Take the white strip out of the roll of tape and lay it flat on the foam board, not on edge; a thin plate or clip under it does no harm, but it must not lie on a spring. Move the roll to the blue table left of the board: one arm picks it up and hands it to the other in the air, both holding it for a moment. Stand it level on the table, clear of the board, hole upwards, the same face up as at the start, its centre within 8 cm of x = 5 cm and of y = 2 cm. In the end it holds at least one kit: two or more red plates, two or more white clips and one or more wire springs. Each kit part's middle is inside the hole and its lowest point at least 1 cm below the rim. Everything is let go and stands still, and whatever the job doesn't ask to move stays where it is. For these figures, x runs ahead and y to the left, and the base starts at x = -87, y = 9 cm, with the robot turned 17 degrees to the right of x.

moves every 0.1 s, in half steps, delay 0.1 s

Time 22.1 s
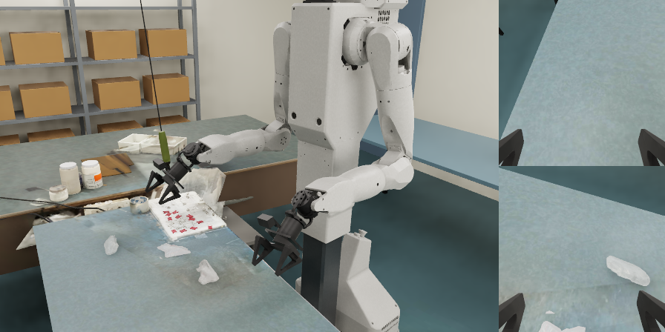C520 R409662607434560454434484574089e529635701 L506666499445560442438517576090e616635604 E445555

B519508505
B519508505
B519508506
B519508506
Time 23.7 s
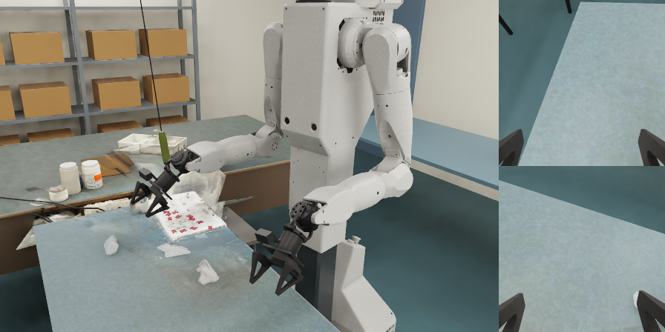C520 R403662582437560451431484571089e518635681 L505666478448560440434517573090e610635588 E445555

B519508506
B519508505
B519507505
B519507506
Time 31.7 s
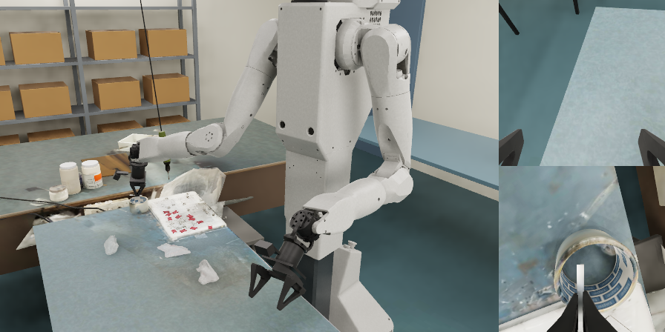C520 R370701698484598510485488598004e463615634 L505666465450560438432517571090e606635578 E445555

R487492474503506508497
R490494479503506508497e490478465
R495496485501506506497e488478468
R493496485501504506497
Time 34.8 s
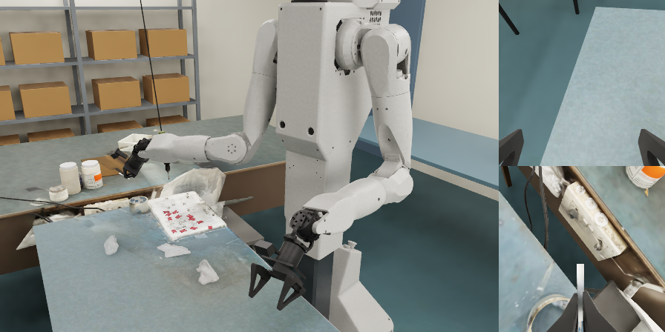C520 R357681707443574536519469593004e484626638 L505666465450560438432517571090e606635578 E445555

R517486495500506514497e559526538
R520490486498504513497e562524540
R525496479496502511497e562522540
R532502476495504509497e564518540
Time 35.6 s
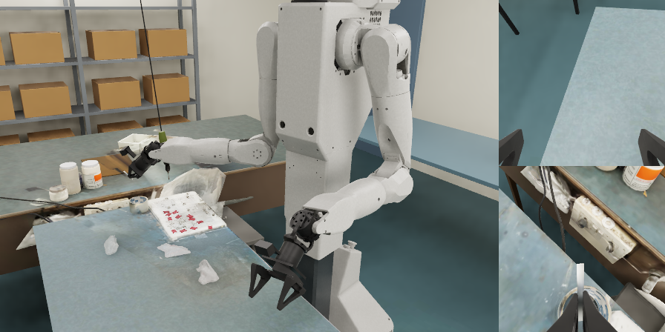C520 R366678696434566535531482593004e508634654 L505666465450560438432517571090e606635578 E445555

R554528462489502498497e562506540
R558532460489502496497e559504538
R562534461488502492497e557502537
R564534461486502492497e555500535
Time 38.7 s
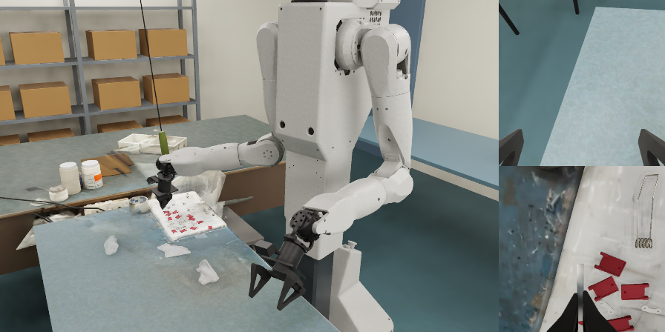C520 R401709685484597516573500569004e514635655 L505666465450560438432517571090e606635578 E445555

R487532484
R500538498
R501526508
R500512512
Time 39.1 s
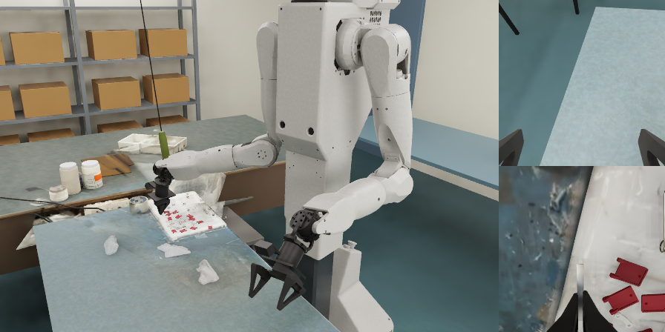C520 R400715682486598513573501568004e509635652 L505666465450560438432517571090e606635578 E445555

R495502509502502500514
R495498505500502502511
R494496503500500502508
R497498505
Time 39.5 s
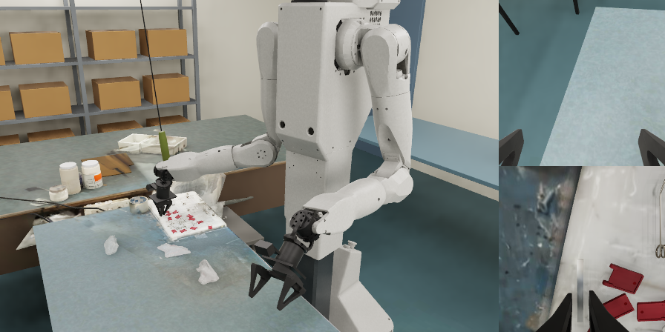C520 R400717683487598514574500568013e509635653 L505666465450560438432517571090e606635578 E445555

R496498503
R496496503
R493468495505500505500
R492442489512500510500
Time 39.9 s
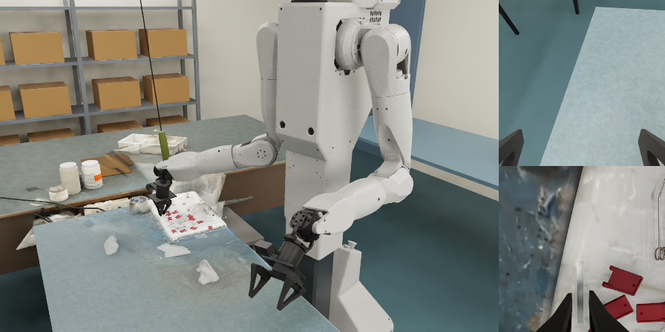C520 R400716683486598514574500568013e509635653 L505666465450560438432517571090e606635578 E445555

R475426494517496517522
R467434487518492519522
R451458510516484520513
R443484532515478518500
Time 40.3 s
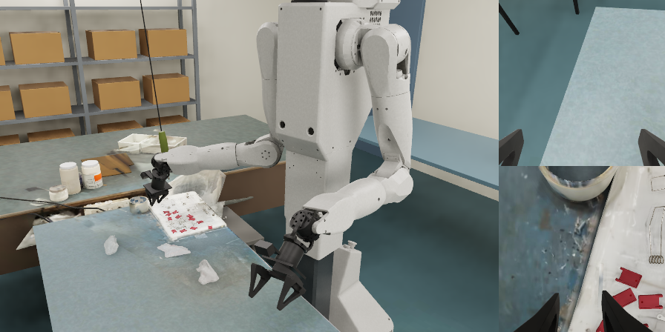C520 R391701680470593524569504572034e512635654 L505666465450560438432517571090e606635578 E445555

R461498543512484510500
R457496554514486512500
R444498540513480514500
R450500527510480512500
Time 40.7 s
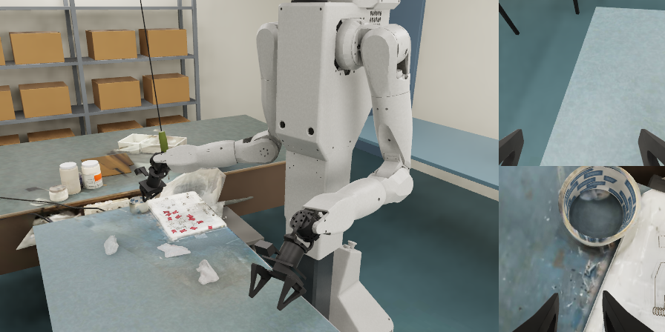C520 R382701687460588527560503580034e511635664 L505666464450560438432517571090e606635578 E445555

R455498536510484510500
R460500537510486510500e478492540
R463500531510488509500e480492536
R471500521507490507500
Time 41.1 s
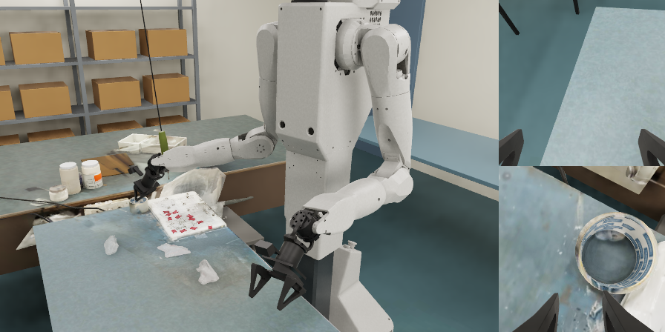C520 R372701694449582528550502587034e506634674 L505666464450560438432517571090e606635578 E445555

R477500508505490505500
R484500511505494503500
R486500515505496503500
R486502513503496504500
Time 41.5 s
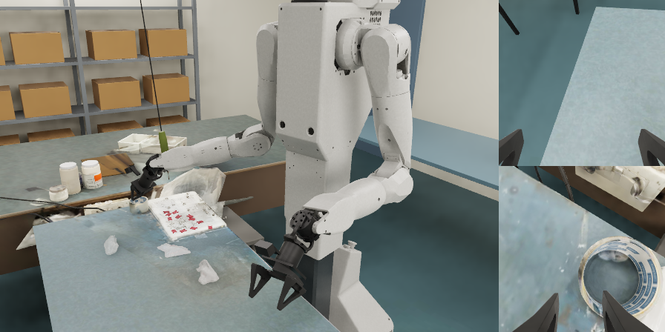C520 R369701695445580526545502589034e504633678 L505666465450560438432517571090e606635578 E445555

R487502508503494504500
R487500508503494504500
R488500510505496503500
R493500509
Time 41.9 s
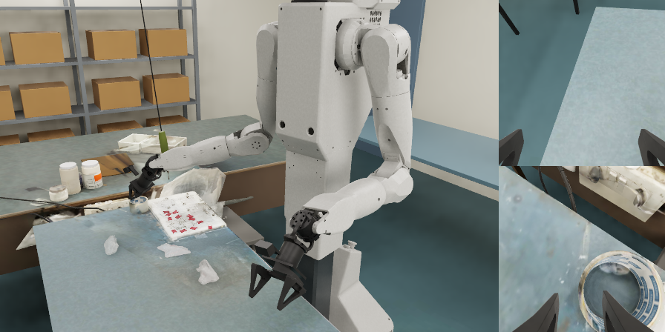C520 R366701697442577526542501591034e502632680 L505666465450560438432517571090e606635578 E445555

hold
hold
hold
R492518503
R481534509
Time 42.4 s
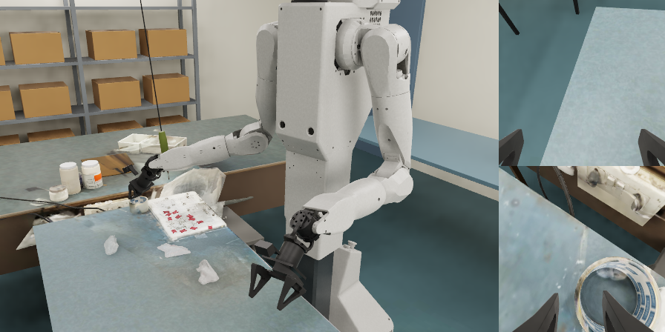C520 R365702697441577526542501591034e501632681 L505666465450560438432517571090e606635578 E445555

R482542513
R481534509
R486528500
R491526497
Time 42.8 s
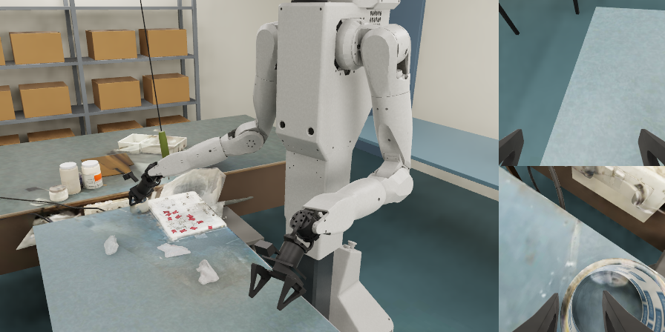C520 R364711700443577527542500591034e497631681 L505666465450560438432517571090e606635578 E445555

R496514499498500500465
R500506500500500498465
R500500500500500500479
R500498502500500500487
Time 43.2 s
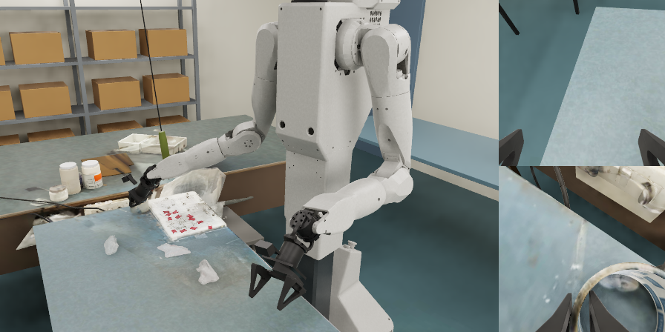C520 R363713699442577526542500591013e495631681 L505666465450560438432517571090e606635578 E445555

R500498502500500500487
R498498500500500500487
R501470492
R506442485
R501450484
R513458482
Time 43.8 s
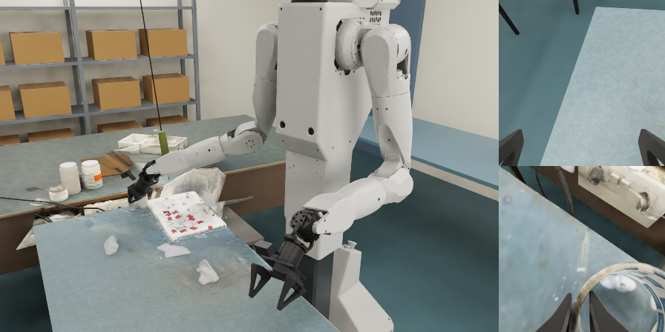C520 R361703697440576526541501591013e498631681 L505666465450560438432517571090e606635578 E445555

R528454473
R532456472
R533468468498482498490
R539478467500468498490
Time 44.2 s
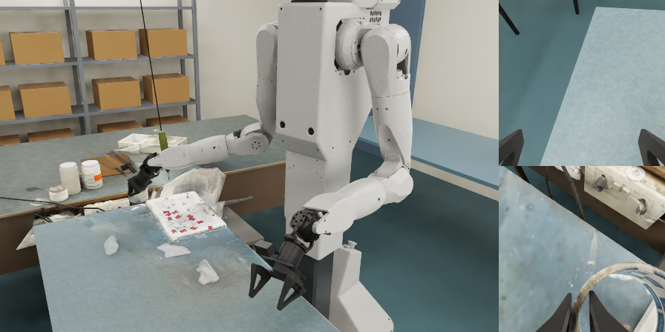C520 R365697692441577525539501592013e504632681 L505666464450560438432517571090e607635578 E445555

R554490474502460498490 L493502519500506500460
R559496480504460497490 L484504537502514498460
R554498481504466499490 L476508559501520496462
R546498482504470499490 L475510565501524496482
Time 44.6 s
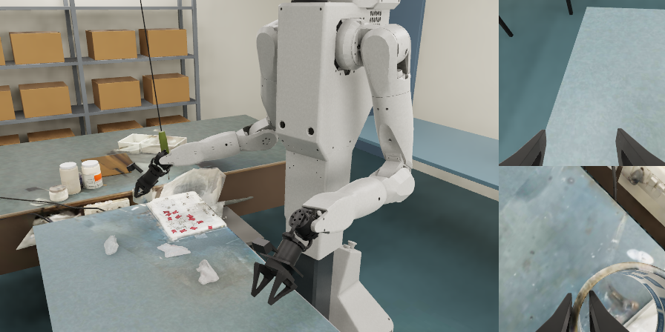C520 R374695685437577508514502599013e514630692 L502666469447561441436516575047e608635578 E445555

R539500481502474500490e525476565 L479510565501524496500
R534496476502474500490e519474564 L479508565501524496500
R533492478500474502490 L479508565499524496500
R535494480500474502490 L473508568501524496500
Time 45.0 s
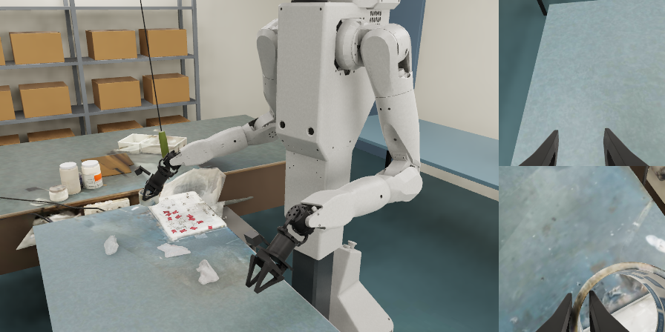C520 R383696679438578496495501600013e519626704 L497668483439563452450517585035e614634577 E445555

R521496490502484502490 L486506539499514496500
R523500492502484500490 L486504537500514498500
R529498479500478500490 L478504552501520496500
R536494472500472502490 L473508568501526496500
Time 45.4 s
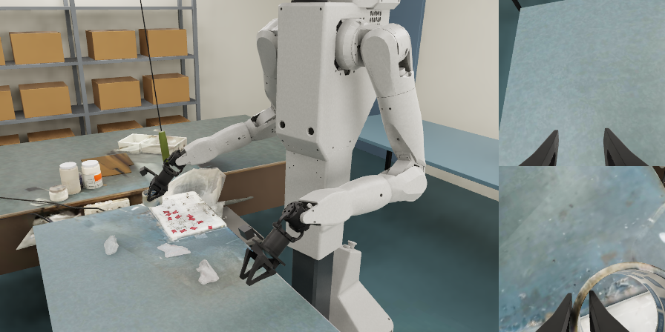C520 R389696675439578486479502598013e522622712 L492670495434565462464517592035e618633575 E445555

R520492486502482502490 L483502541500516498500
R523498494502484502490 L486502537500514498500
R530500483500478502490 L478502548499518496500
R536498476500472500490 L471506566499526496500
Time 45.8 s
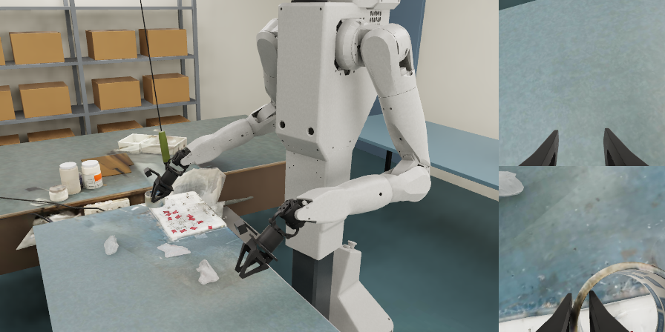C520 R394695671441577479467501594013e523619718 L488671504432567470474517595035e620632573 E445555

R522496484502482500490 L481502542500516498500
R521496490502484502490 L482500536500514498500e497500494
R525496481500480502490 L479502546500518498500
R533496470500472502490 L470504564502524498500
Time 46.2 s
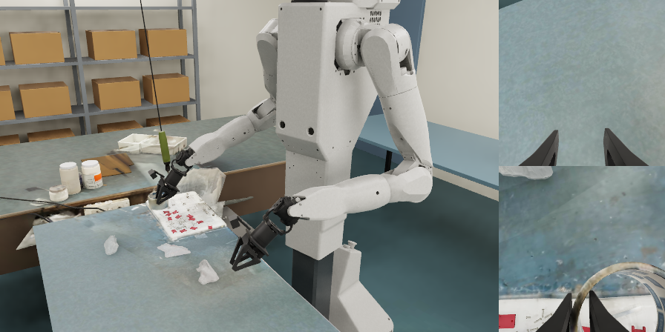C520 R399696668445578471454501589013e523615724 L484673514430568479488517598035e621632571 E445555

R521496482500482502490 L479502542502516498500
R522496488502484502490 L481500534500516498500
R527496481500480502490 L477502544500520498500
R536496474500472500490 L472506564499524496500
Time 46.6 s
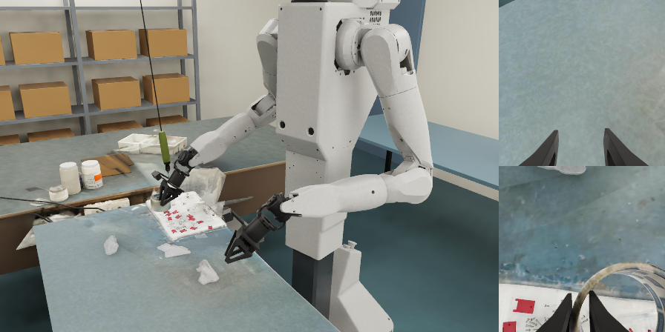C520 R405695663449577463442501581013e521611729 L479673525429570490501515599035e620632568 E445555

R522498486500482500490 L482504540500514498500
R518496487500484502490 L482504538500514498500
R525496480500478502490 L476506549502520498500
R536496472500472500490 L468506564501526496500
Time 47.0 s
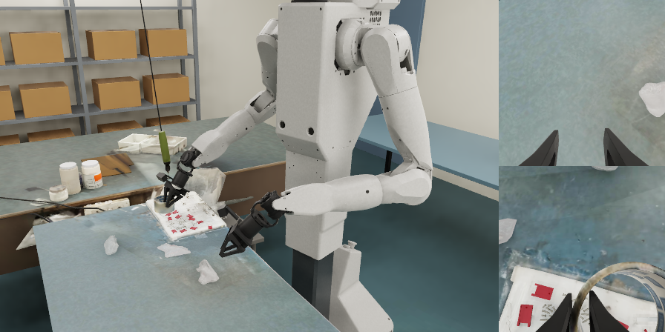C520 R411696658456577454429501570013e519607734 L474675538430572502517514598035e617632565 E445555

R519494483500482502490e497492509 L478500536500514498500
R520496486500484502490e501494506 L479498532498514500500e479502495
R529498479500480500490 L476504547500520498500
R541498469498474500490 L469508568501524496500
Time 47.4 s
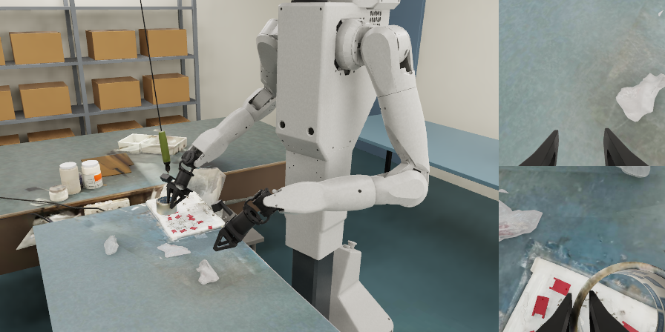C520 R417695654463577449420501560013e517604736 L470677547433573511530514594035e613632562 E445555

R523496482500482502490 L475500543502514500500
R520496486500484502490 L473496535500514500500
R525496480500478500490 L474502549500520498500
R535496470500472500490 L468506564501526496500
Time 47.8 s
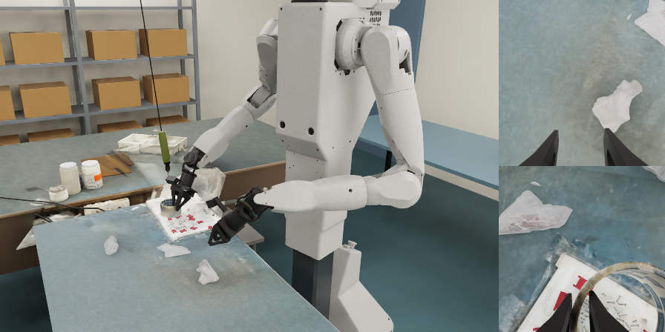C520 R422695650469577445413501550013e515602738 L466678557435574519540512591035e609632560 E445555

R521496480500482500490e494496503 L476498541502514500500
R520496484500482502490e498498500 L474498535500514500500
R527498477498480502490 L474504551500520498500
R539498469498474500490 L469506566501524496500
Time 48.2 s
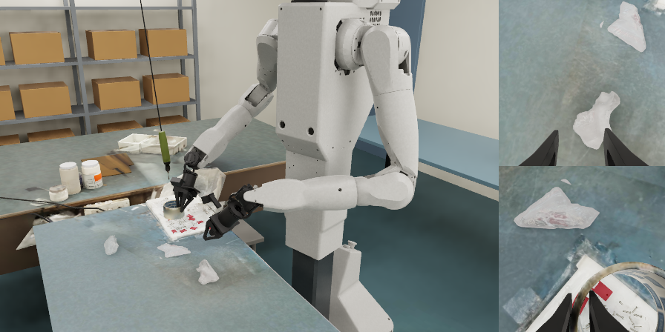C520 R427695647477578441407500536013e512600740 L462679568440575529552509585035e603632558 E445555

R525496480500482500490 L472496539500514500500
R517494483500482502490 L472496539500514502500
R523494478498478502490 L473502553500520498500
R533496470498474500490 L471510566501526496500
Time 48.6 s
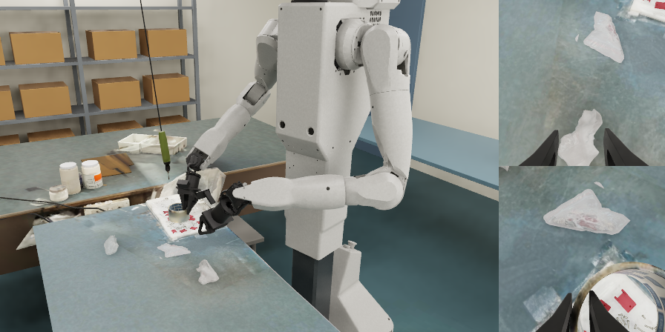C520 R434696643486578439403501522013e509598741 L457680578445575536563508578035e595632557 E445555

R523496480498484500490 L473496543502516500500
R517492479498482502490 L470494538500514500500
R524494476500476502490 L472502551500520498500
R531494468500472500490 L471508566501524496500
